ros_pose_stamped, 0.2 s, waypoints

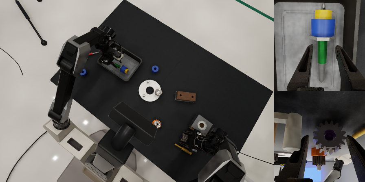R 298 -289 27, -16 47 -87, -96 -27 2, 59. L 419 275 70, 2 -53 -85, -100 -3 -1, 33. Camera 208 -21 855, 18 13 -98, 59 -80 0
right_pose: {position: {x: 0.2981, y: -0.2888, z: 0.0270}, orientation: {x: -0.769, y: 0.584, z: 0.213, w: 0.146}}
right_gripper: {position: 0.0590}
left_pose: {position: {x: 0.4188, y: 0.2753, z: 0.0704}, orientation: {x: 0.690, y: -0.669, z: 0.200, w: 0.188}}
left_gripper: {position: 0.0328}

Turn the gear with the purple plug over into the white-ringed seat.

right_pose: {position: {x: 0.2972, y: -0.2885, z: 0.0228}, orientation: {x: -0.769, y: 0.585, z: 0.213, w: 0.145}}
right_gripper: {position: 0.0522}
left_pose: {position: {x: 0.4188, y: 0.2753, z: 0.0703}, orientation: {x: 0.690, y: -0.669, z: 0.200, w: 0.188}}
left_gripper: {position: 0.0336}
